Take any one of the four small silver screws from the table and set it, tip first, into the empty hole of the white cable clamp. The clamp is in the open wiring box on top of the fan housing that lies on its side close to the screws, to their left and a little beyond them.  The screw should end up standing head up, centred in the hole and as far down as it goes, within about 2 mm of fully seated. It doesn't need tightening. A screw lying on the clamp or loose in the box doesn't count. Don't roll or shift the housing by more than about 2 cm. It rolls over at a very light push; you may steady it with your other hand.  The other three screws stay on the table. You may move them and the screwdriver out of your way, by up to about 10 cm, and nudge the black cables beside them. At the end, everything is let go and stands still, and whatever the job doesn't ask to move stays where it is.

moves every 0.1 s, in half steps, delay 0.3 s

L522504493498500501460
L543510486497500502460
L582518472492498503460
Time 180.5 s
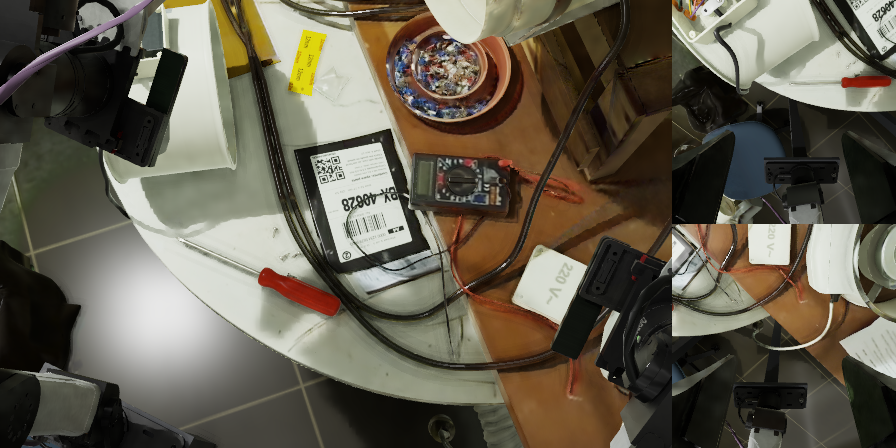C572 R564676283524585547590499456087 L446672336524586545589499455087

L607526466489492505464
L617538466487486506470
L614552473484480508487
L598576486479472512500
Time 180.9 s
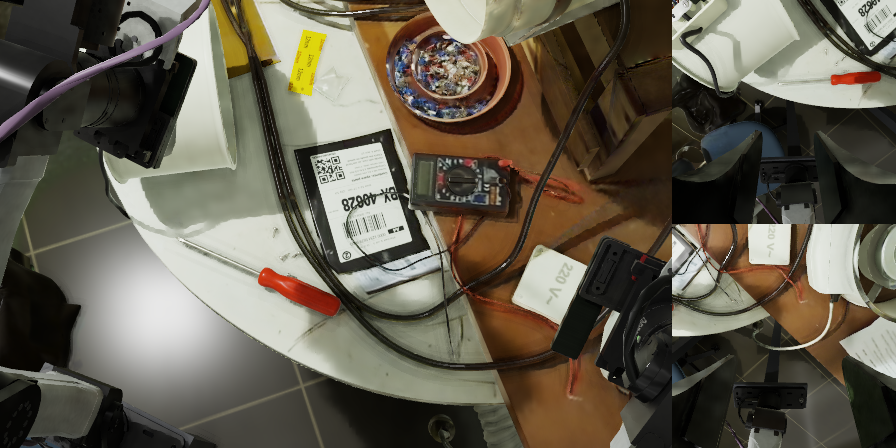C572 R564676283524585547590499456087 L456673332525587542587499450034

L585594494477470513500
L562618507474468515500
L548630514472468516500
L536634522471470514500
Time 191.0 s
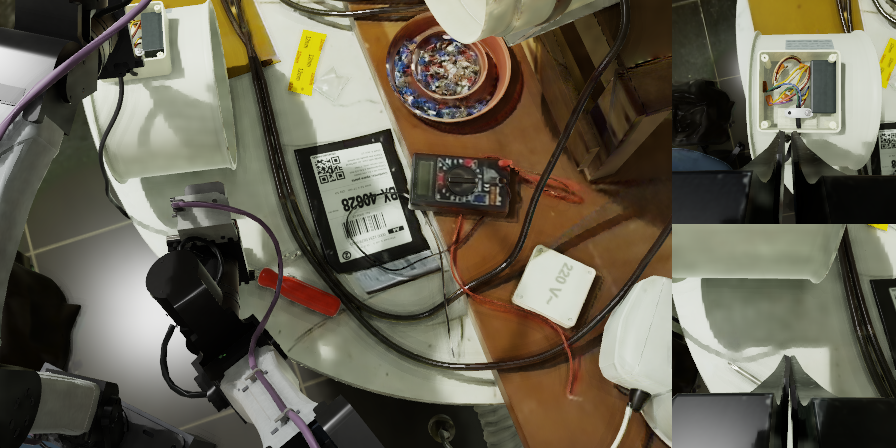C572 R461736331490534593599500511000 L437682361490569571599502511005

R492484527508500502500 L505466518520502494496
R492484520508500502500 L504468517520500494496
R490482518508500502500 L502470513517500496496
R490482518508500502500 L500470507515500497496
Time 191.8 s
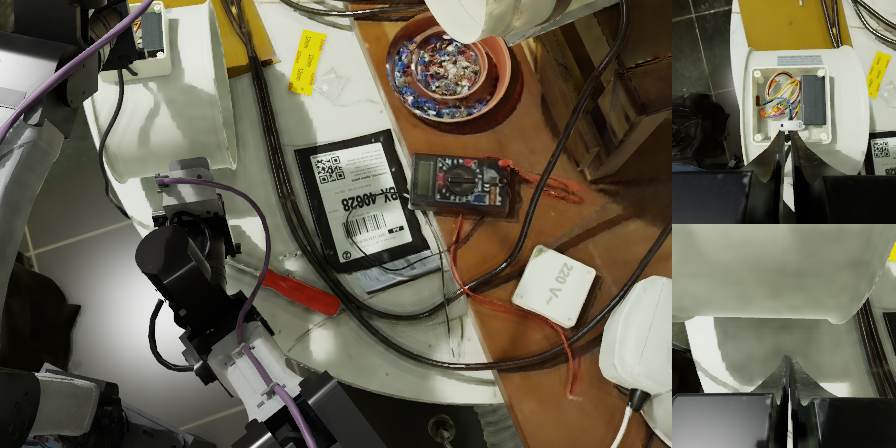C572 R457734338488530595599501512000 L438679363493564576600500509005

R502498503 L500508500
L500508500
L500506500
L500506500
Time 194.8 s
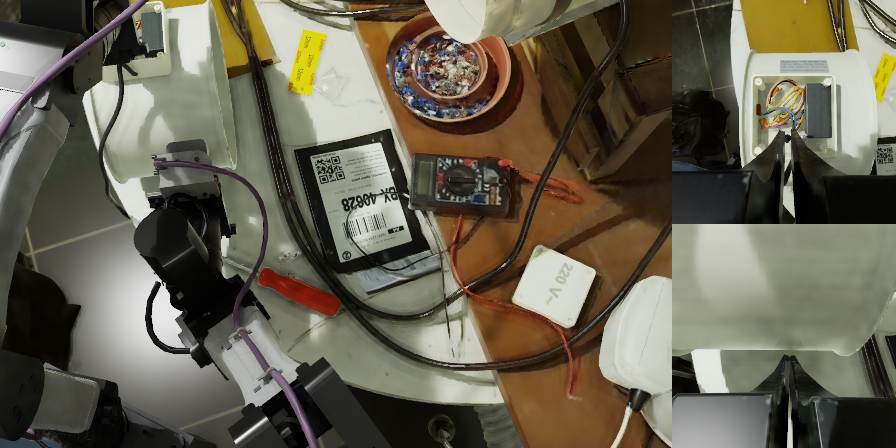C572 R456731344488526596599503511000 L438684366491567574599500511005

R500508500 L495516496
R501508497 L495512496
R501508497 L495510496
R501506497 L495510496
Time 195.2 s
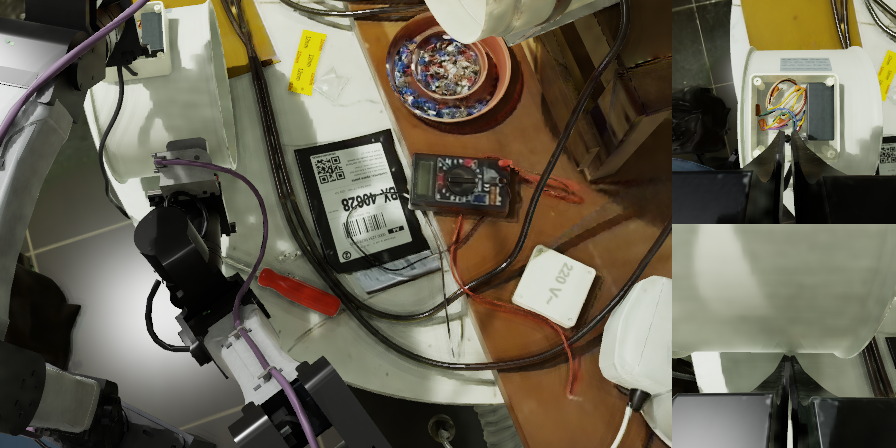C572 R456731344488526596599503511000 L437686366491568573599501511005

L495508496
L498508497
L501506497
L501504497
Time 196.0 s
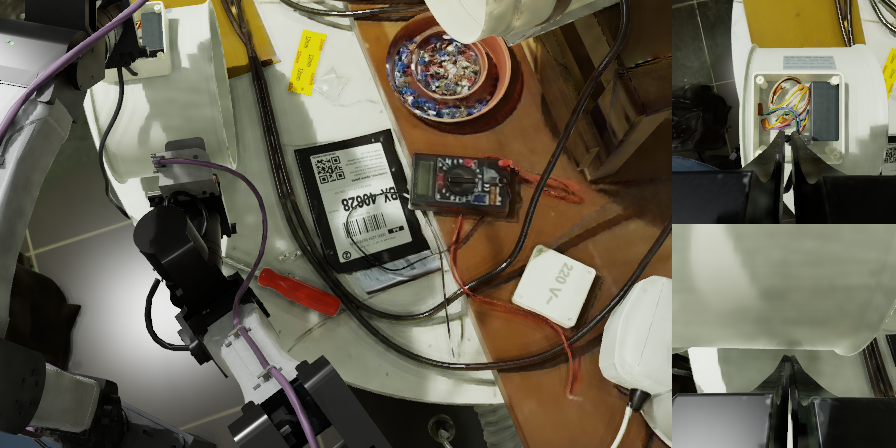C572 R456732344488528595599502512000 L437687366491569572599501512005

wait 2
R499498506
R498498508 L503502501
R498500508 L504504499
R502502506 L504506499498502501496
R504504502 L503504501
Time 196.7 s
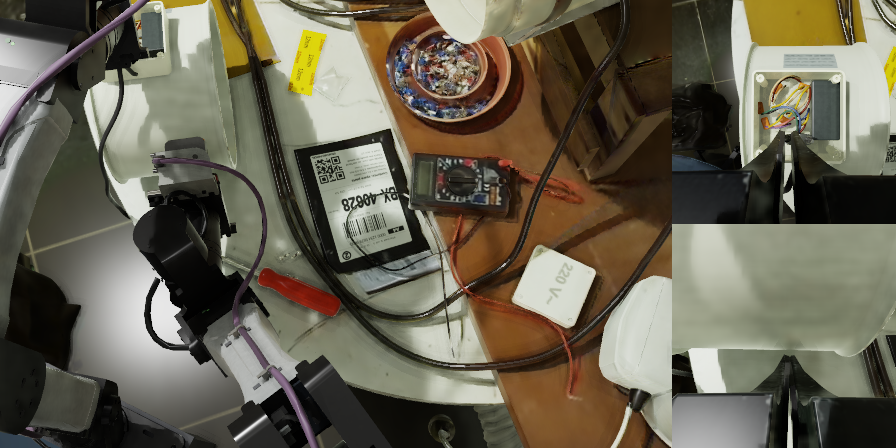C572 R456732344488528595599502512000 L437687366490569571599501512005

R504504502 L504504502
L504506502498502501496
L506506501
L504506502
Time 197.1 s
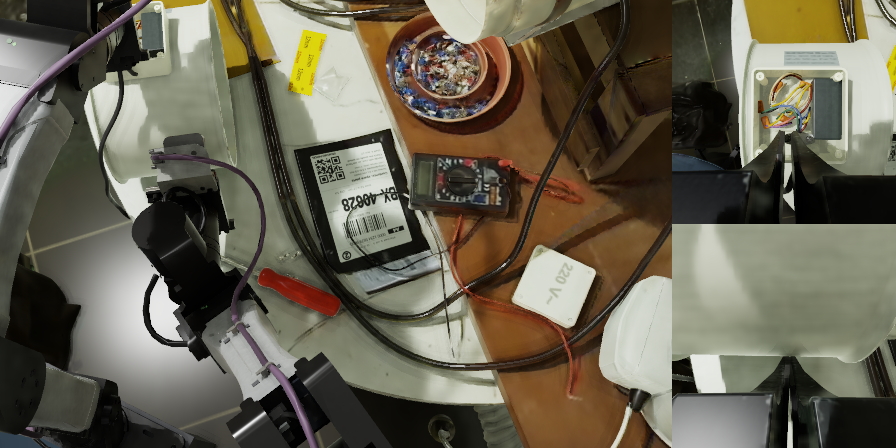C572 R455732345488527595599502512000 L437688365490570571599502512005

L504506502
L504506502
L504506502
L503506501
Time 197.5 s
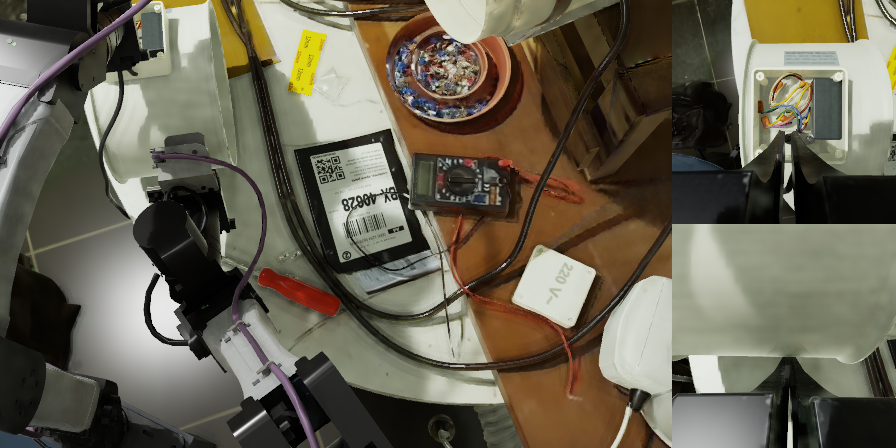C572 R456732345488528595599502512000 L437688365490570571599502512005

L501506502
L501506502
L501506502
L500506500
L500506500
L500506500
L499506498
L501506497
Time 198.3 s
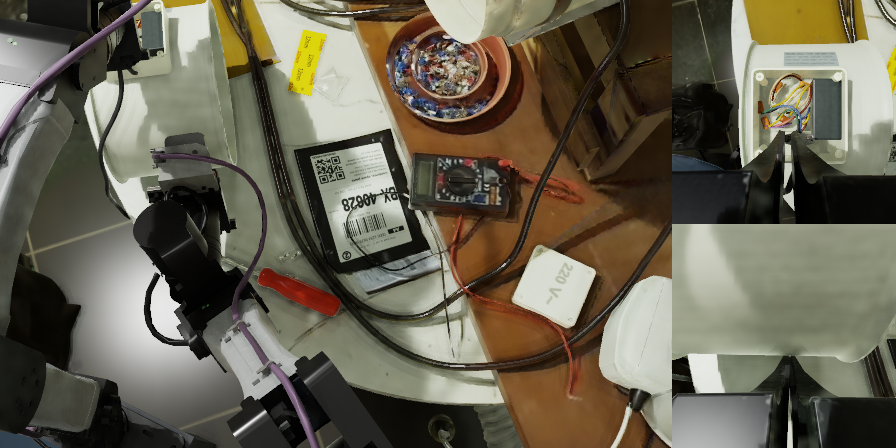C572 R456732345488528595599502512000 L437688366490570571599502511005

L501506497
L501506497
L499504498
L500502500
L500498500
L501494502500498500496
L500486500
L497482499503498498496
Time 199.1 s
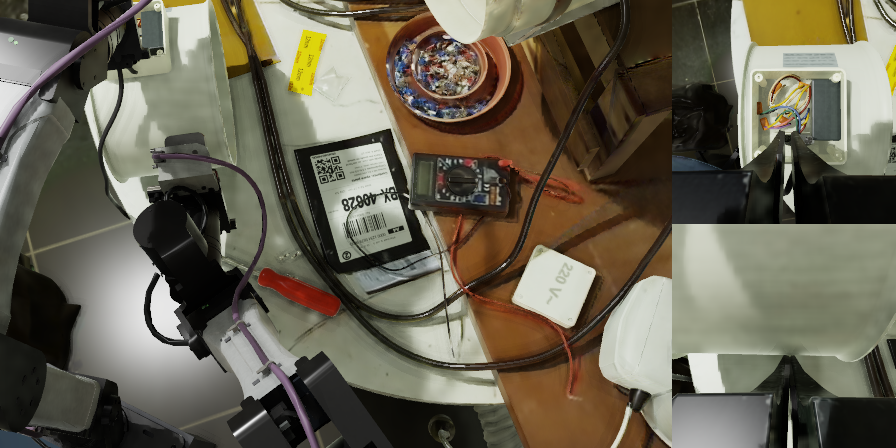C572 R456732345488528595599502512000 L437688366490570571599502511005

L499482498
L499482498
L501480497
L501478497
L501478497
L501478497
L501478497
L501478497
L500478500
L499478503507498500496
L499478506509498499496
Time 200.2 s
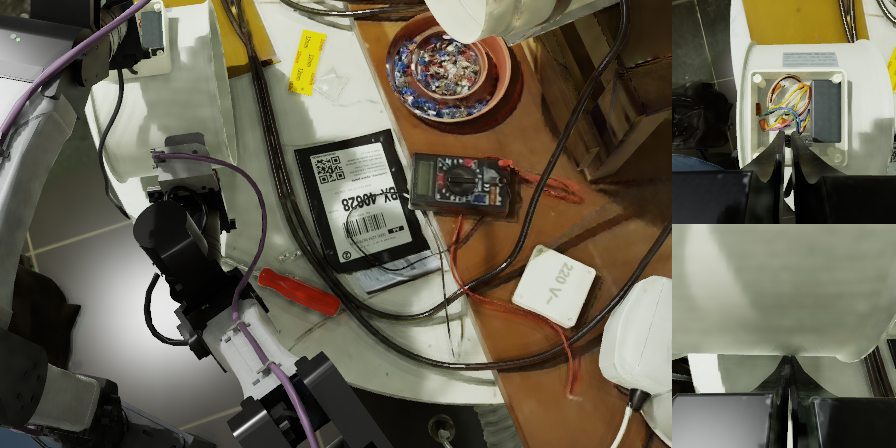C572 R456732345488528595599502512000 L437689366491571570599502511005

L499480506509498499496
L499482506509500499496
L499482506507500500496
L499484506507500500496
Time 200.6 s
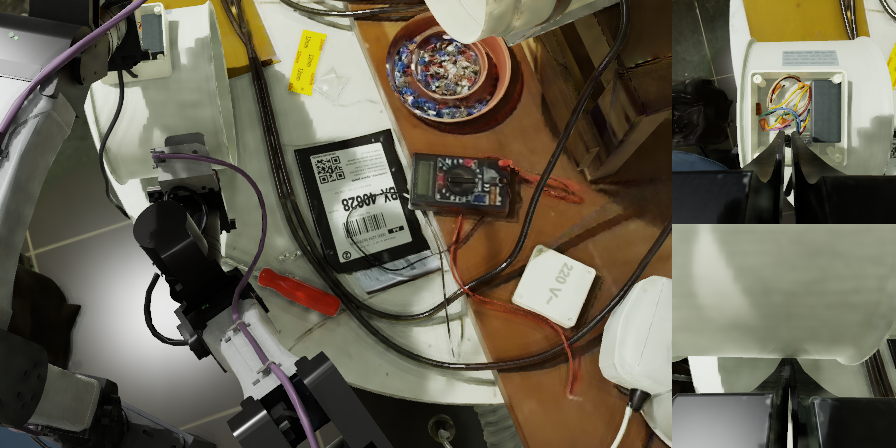C572 R456732345488528595599502512000 L437689366491572569599502511005

L499484506507500500496
L498488504507500500496
L501488504507500500496
L501490504
L499494503
hold
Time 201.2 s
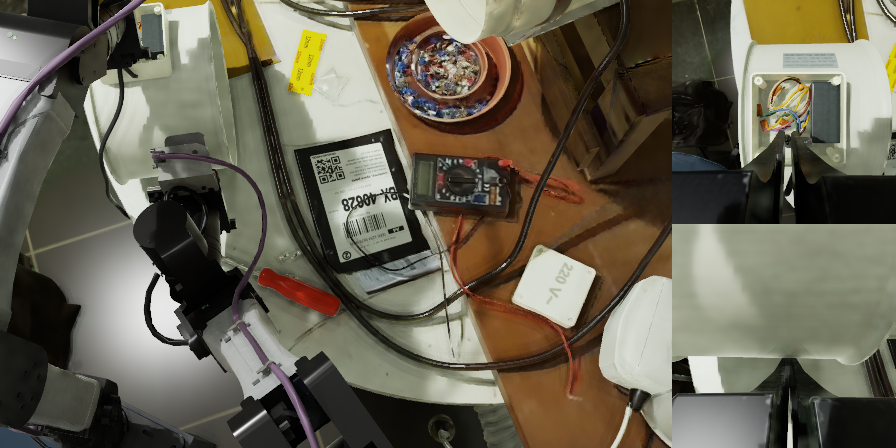C572 R456732345488528595599502512000 L437688366491571570599502511005

L500506500
L502506499
L501508497
L501508497
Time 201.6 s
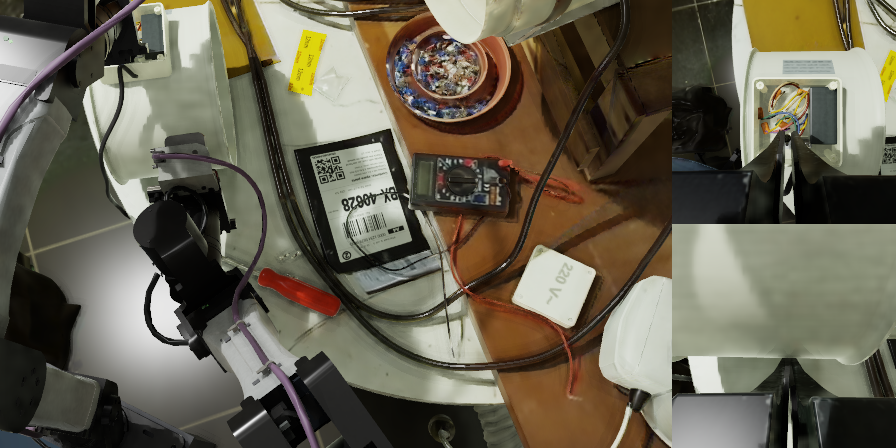C572 R456732345488528595599502512000 L437686367491568572599501512005

L501508497
L501508497
L501506497
L501504497
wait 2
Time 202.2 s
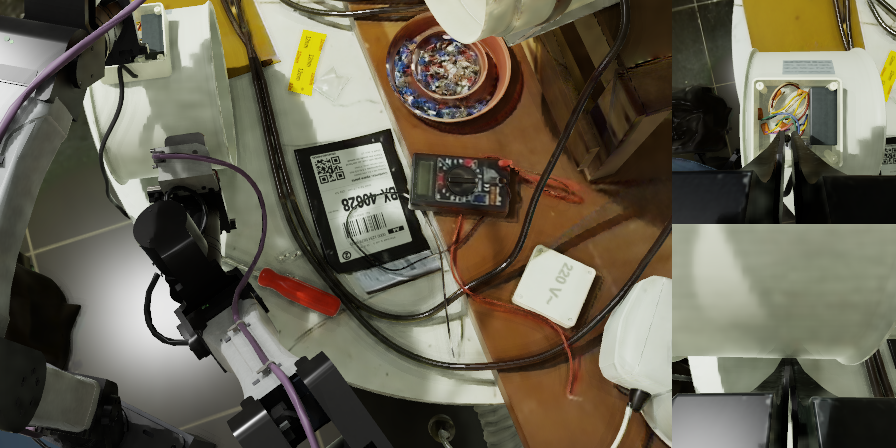C572 R456732345488528595599502512000 L437686367491569572599501512005

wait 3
L501502497
L501504494
L501506494497500499496
L501506494
L502504496
L501504497
hold
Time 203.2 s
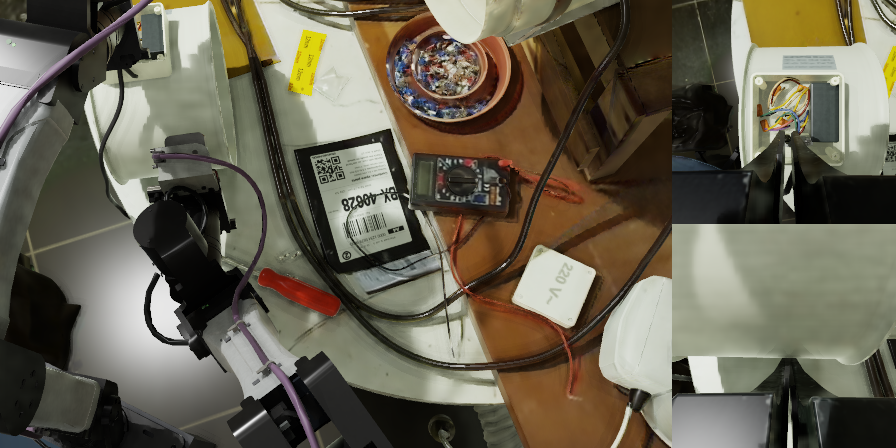C572 R456732345488528595599502512000 L437687366491569572599502511005

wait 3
L499502498
L501504497498500501496
L501504497
L500506500
L500508500497500499496
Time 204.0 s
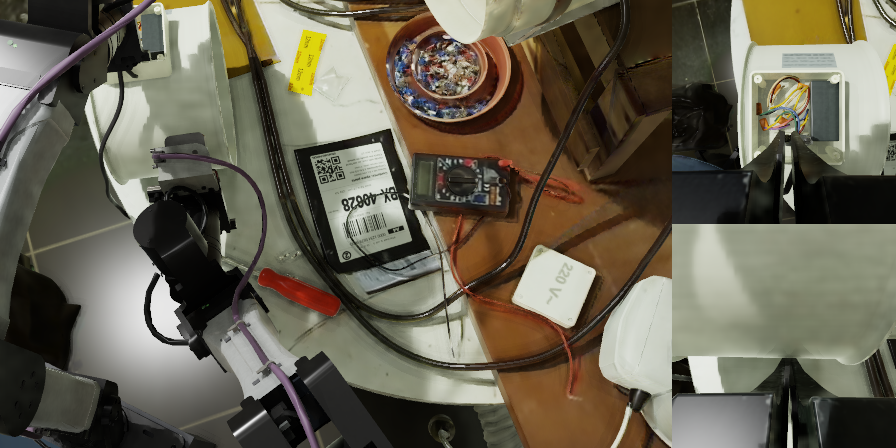C572 R456732345488528595599502512000 L437688365491570571599502511005

L500508500
L500506500
L500506500
L500506500
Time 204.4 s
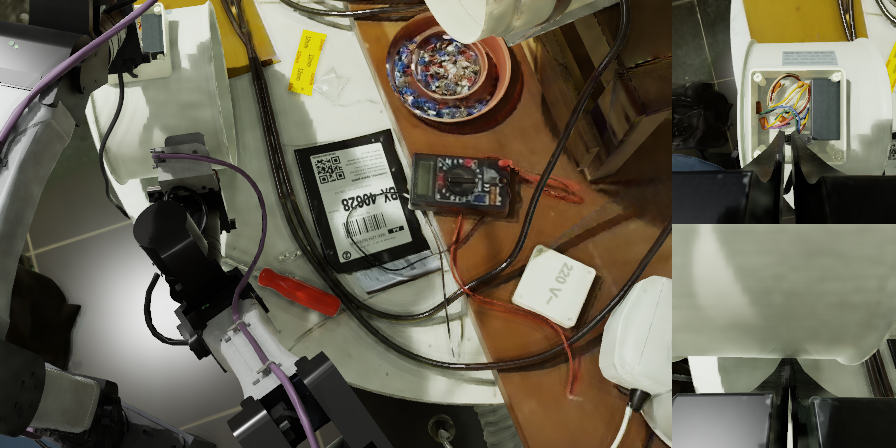C572 R456732345488528595599502512000 L437688365491570571599502511005

L500506500
L501504502
hold
hold
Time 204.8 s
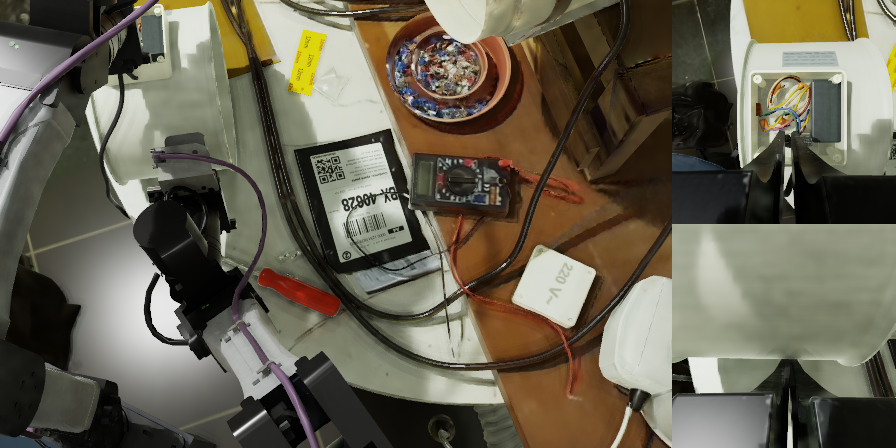C572 R456732345488528595599502512000 L437689365491570571599502511005

L501504502497500499496
L501506502
L500506500
L500508500
L503508501
L503508501
L503508501
L500508500
L500508500
L502508499
L503506501
L502506499
L500506500
L500506500
L500506500
L503506501
L503506501
L500506500
L500504500
L500504500
L502504499
L500504500
L500504500
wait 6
L501502497504500502496
L499502496509500503496
L499504496514500503496
L501504487515502505496
L502504482515502505496
L502506482516502506496
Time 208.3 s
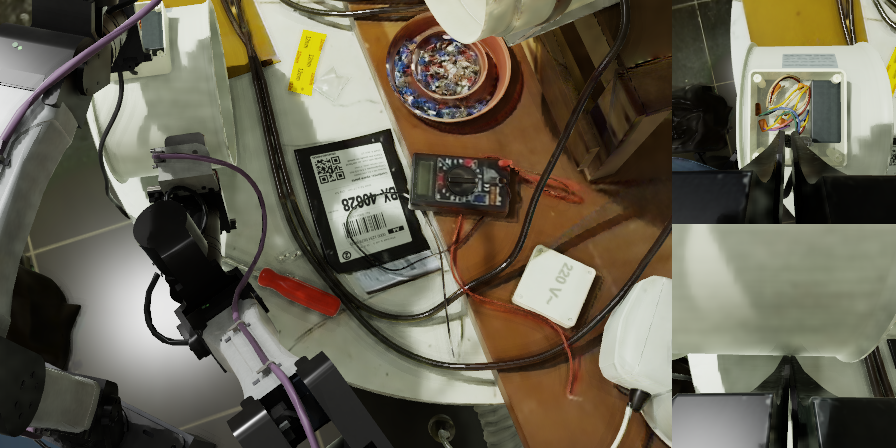C572 R456732345488528595599502512000 L437689366490568573599502512005

L502506482514502507496
L502506484514502507496
L503506486509502506496
L501504487503504505496
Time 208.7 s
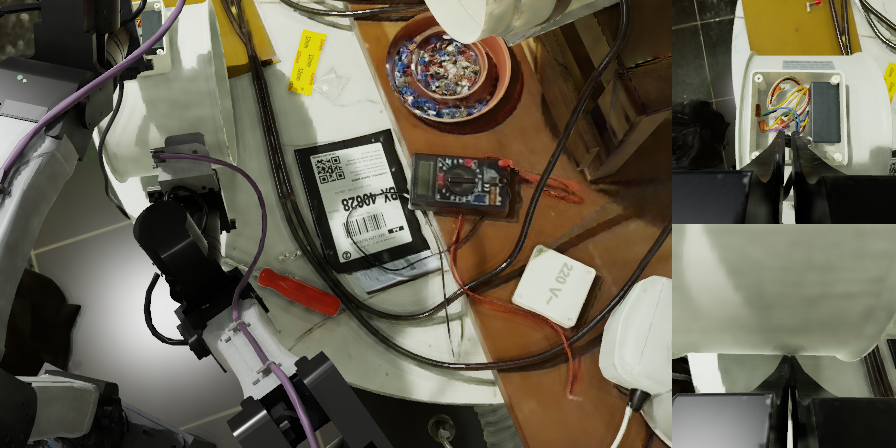C572 R456732345488528595599502512000 L437689366489560579599501513005

L500506486499504506496
L502504484498504504496
L502504484498504504496
L502504484498504504496
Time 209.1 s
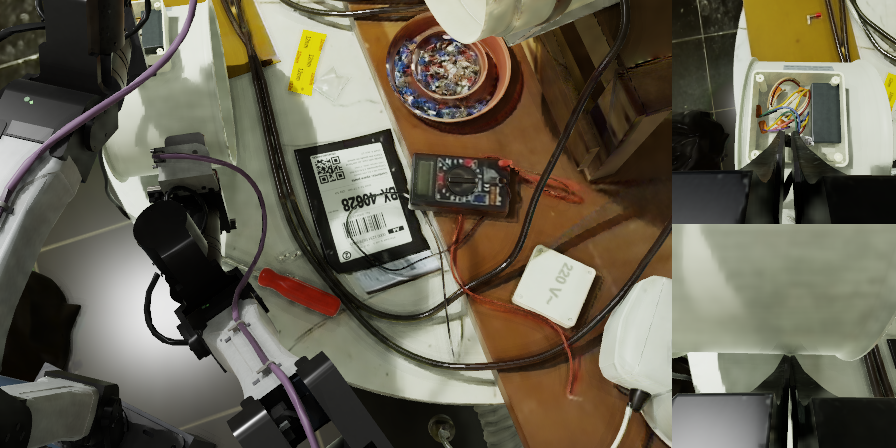C572 R456732345488528595599502512000 L437689365488555583599501514005

L502504484496504505496
L501504487498504504496
L501504490
L499504491
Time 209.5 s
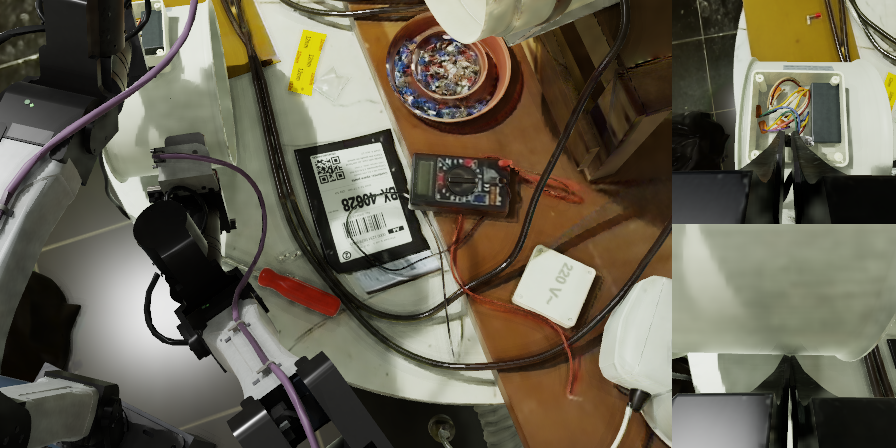C572 R456732345488528595599502512000 L437689365488555583599502514005

L499504496
L499504498
L499504498
L499504498
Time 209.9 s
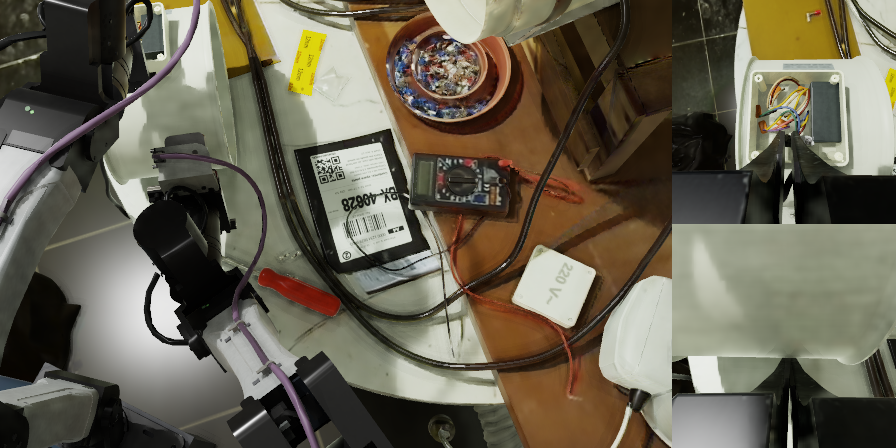C572 R456732345488528595599502512000 L438689364488554583599503512005

hold
hold
L499502498498500501514
L500502500498500501509
L498500501500500500506
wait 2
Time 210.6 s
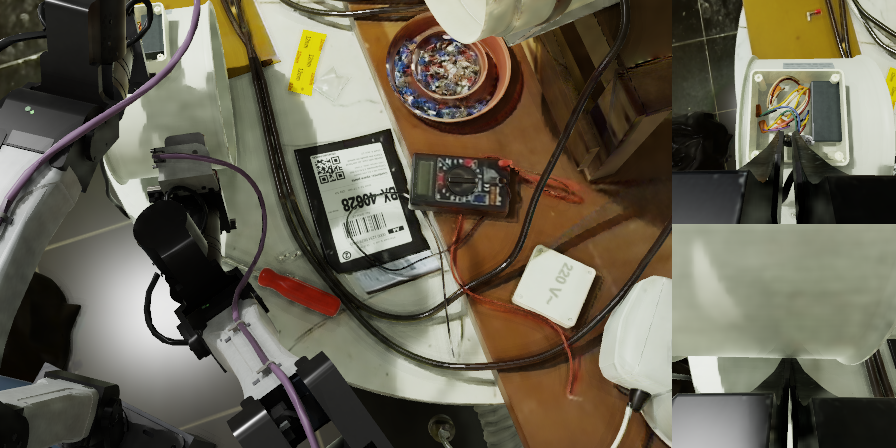C572 R456732345488528595599502512000 L437690364488555583599504512011

hold
L502494506
L499486510
L499466510
L499444513
L502418496503500498523
L502392482508500497523
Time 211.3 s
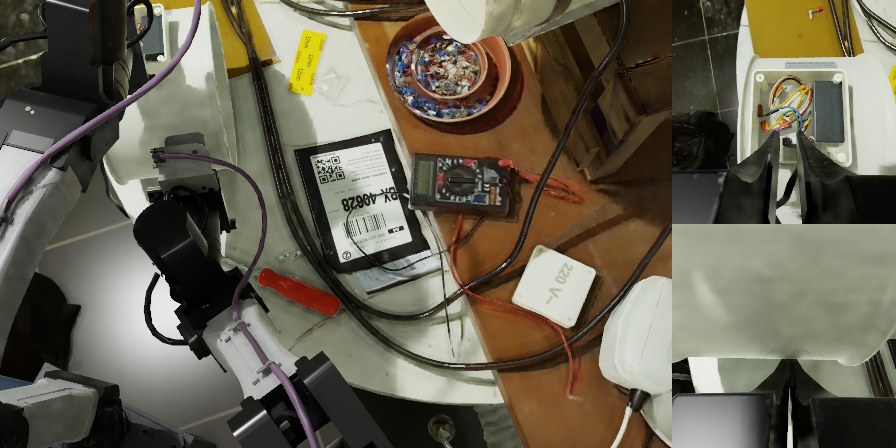C572 R456732345488528595599502512000 L437690363488556582599504512014

L502398489514498496514
L502418499517496496500
L499440506517496496500
L498442511521496496500
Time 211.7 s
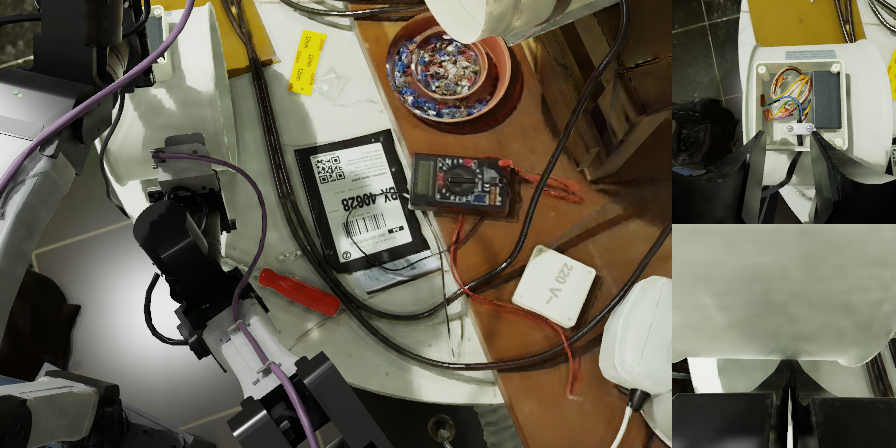C572 R456732345488528595599502512000 L438685361489562578599506510036

L498436518523494495500
L500434522524494493500
L499436520524496493500
L498450516521496496500
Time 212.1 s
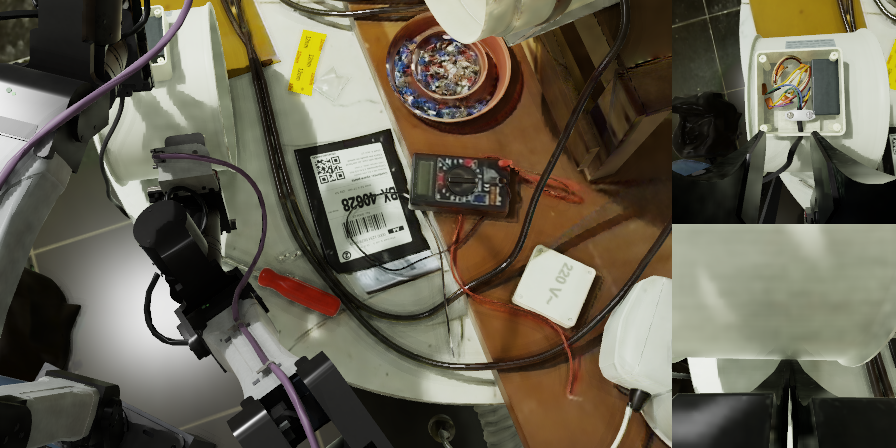C572 R456732345488528595599502512000 L438684358489564576599507509036

L497466514517496496500
L497478514511496498500
L499488513506496498500
L500494507
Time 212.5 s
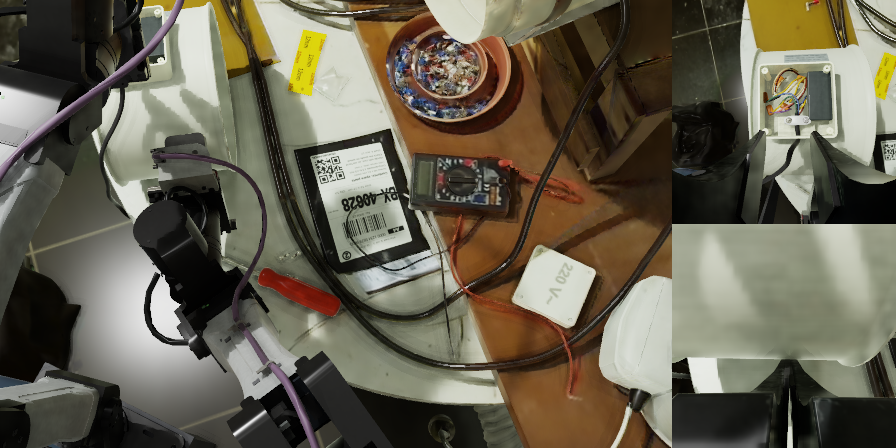C572 R456732345488528595599502512000 L438679359489559580599505510036

L501502504
L499506503
L501506502
L501508502
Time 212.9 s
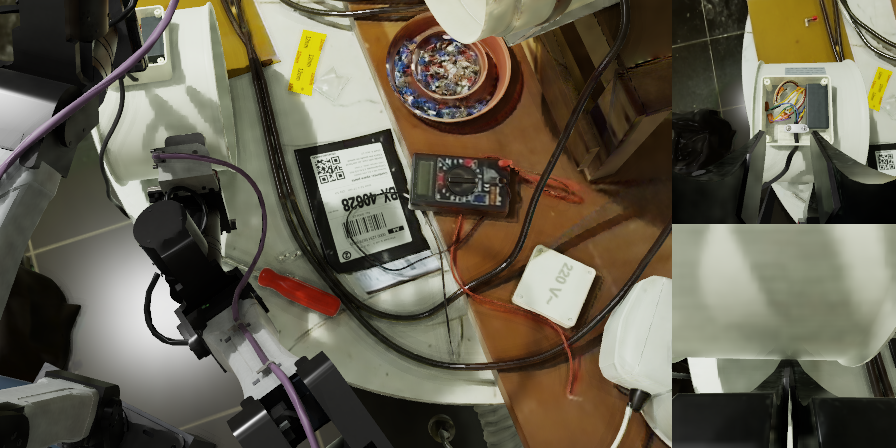C572 R456732345488528595599502512000 L438676360488556582599503512036

L501508502
L501508502
L501506502
L501506502
L501506502
hold
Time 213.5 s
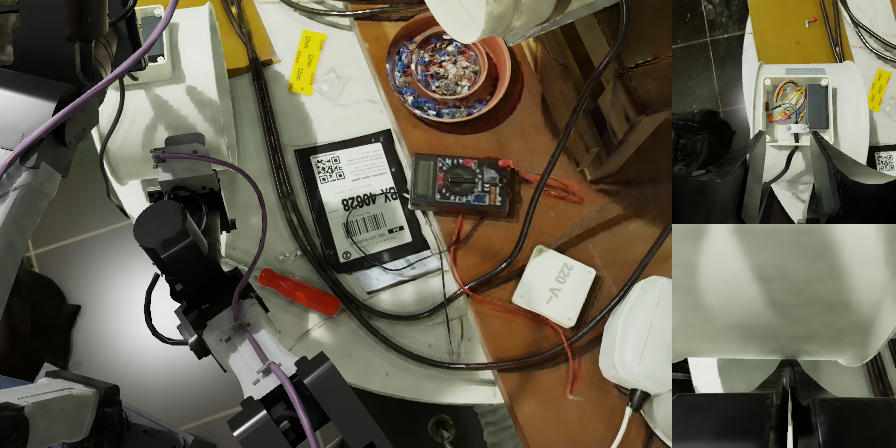C572 R456732345488528595599502512000 L438675360488555582599503512036

hold
hold
hold
hold
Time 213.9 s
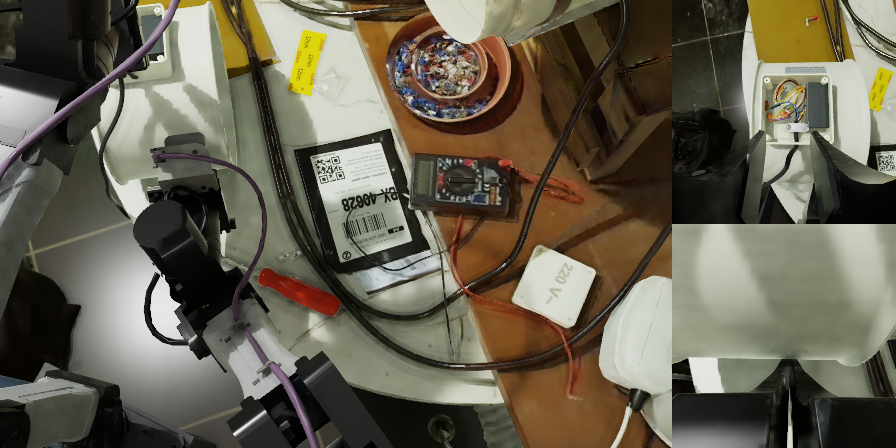C572 R455732345488528595599502512000 L438676361488556582599503512036

R500500500
hold
R500498500
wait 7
R501496502
hold
hold
R503500501
hold
hold
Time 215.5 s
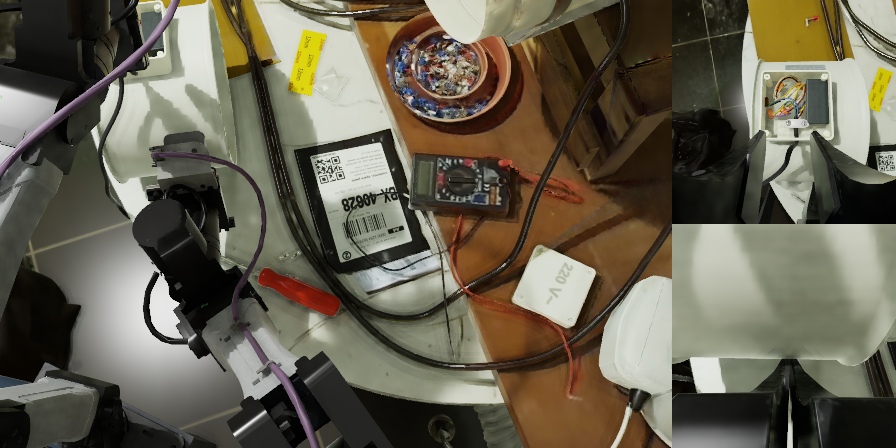C572 R455731346488527596599502512000 L438676361488556582599503512036

hold
hold
hold
hold
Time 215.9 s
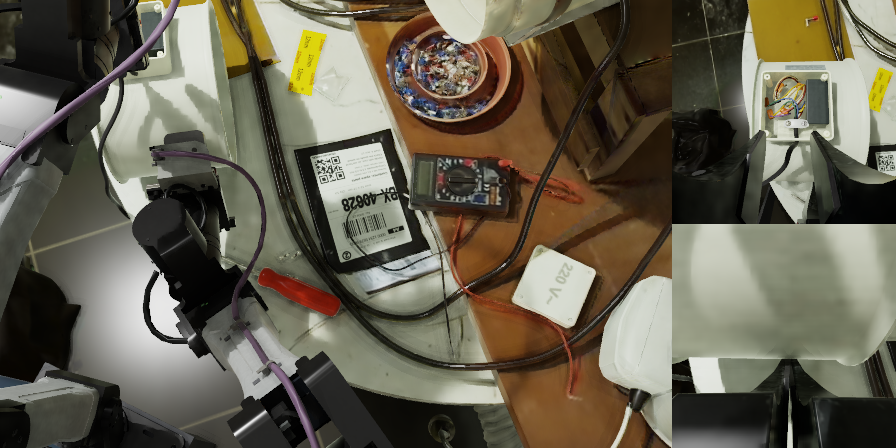C572 R455731346488528595599502512000 L438676361488556582599503512036

hold
R498498494
R501498490
R502494470
R506490451
R508484432
R507474431
R500470435505500504500
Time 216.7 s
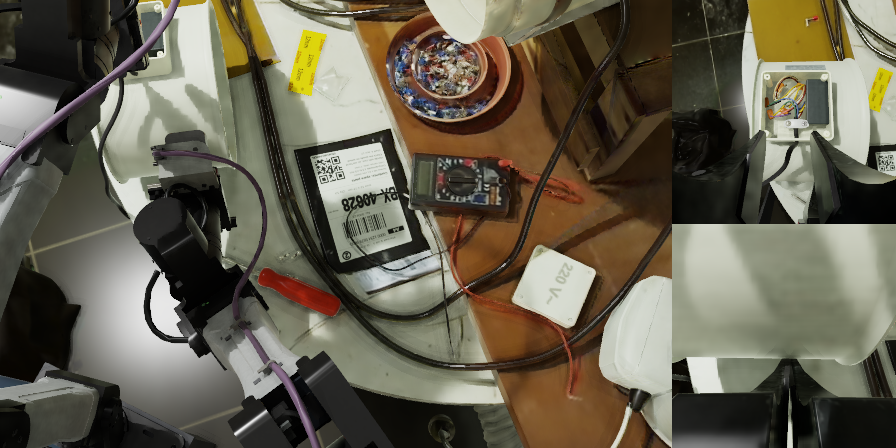C572 R456732345488529595599501512000 L438676361488556582599503512036

R503478443
R507486452
R507490467504506502500
R503488469504506502500
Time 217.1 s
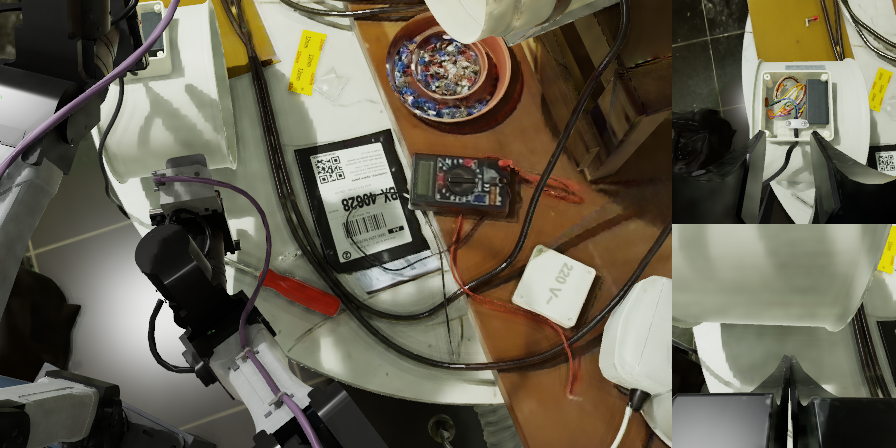C572 R457729337487529595599501514000 L438676361488556582599503512036

R503488469502504503500
R506488465
R506488465
R507490464
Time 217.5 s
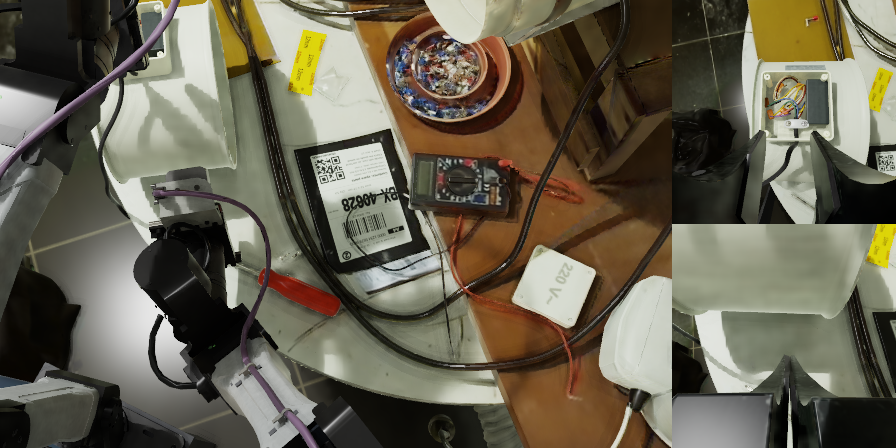C572 R458728333487529595599500513000 L438676361488556582599503512036

R506496465
R506500470
R505504475
R506506477
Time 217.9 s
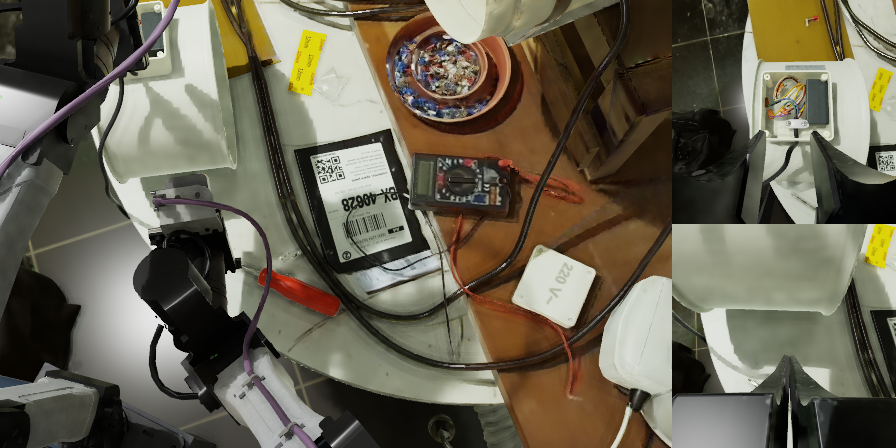C572 R458726331487527595599501513000 L438676361488556582599503512036

R505506478
R503502483
R502498492
R502498496
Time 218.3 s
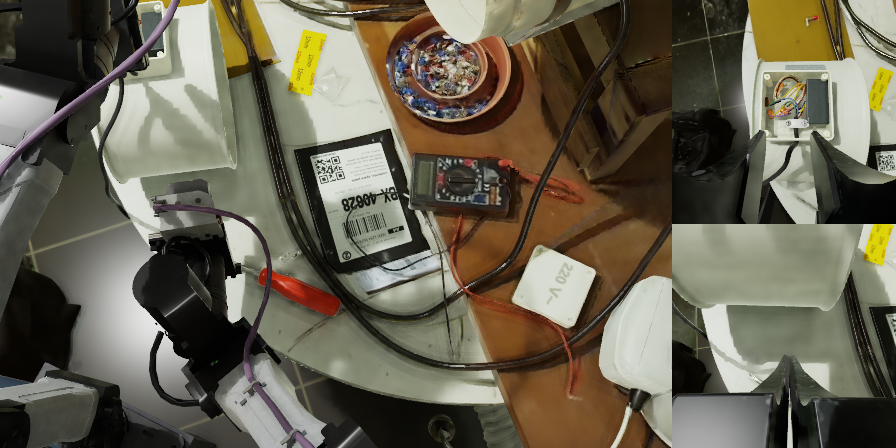C572 R458726329487528595599501513000 L438676361488556582599504512036

hold
hold
hold
hold
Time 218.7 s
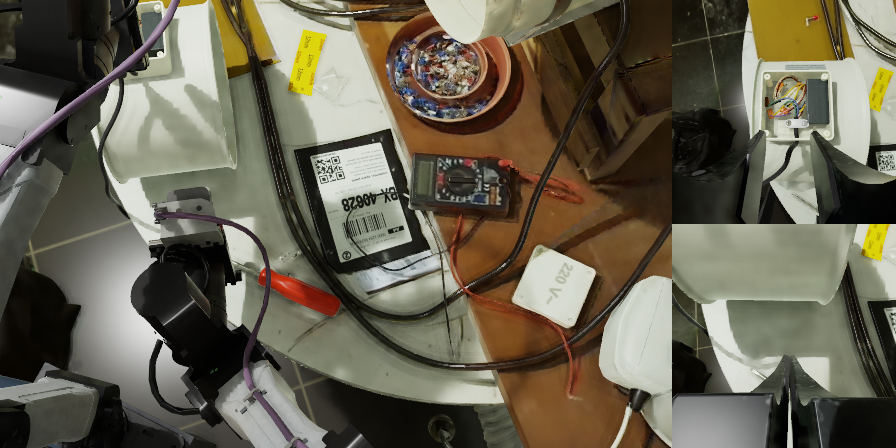C572 R459726328488527595599502512000 L438676361488556582599504512036

hold
hold
hold
hold
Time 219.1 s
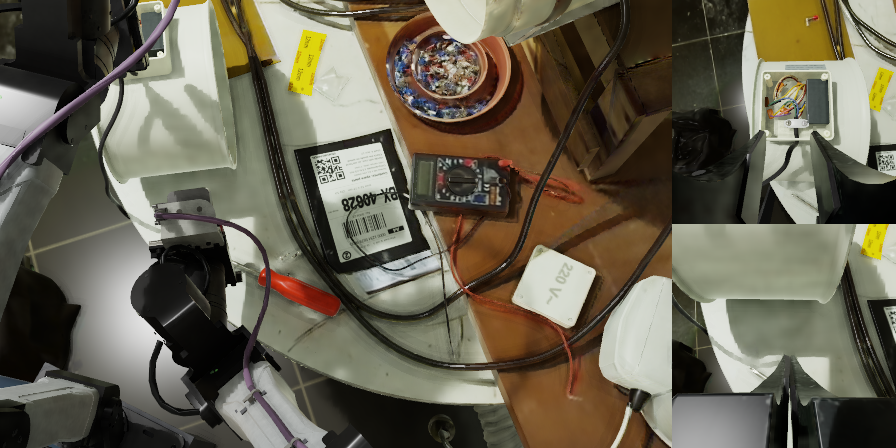C572 R459726328488527595599502512000 L438676361488556582599504512036

hold
hold
hold
hold
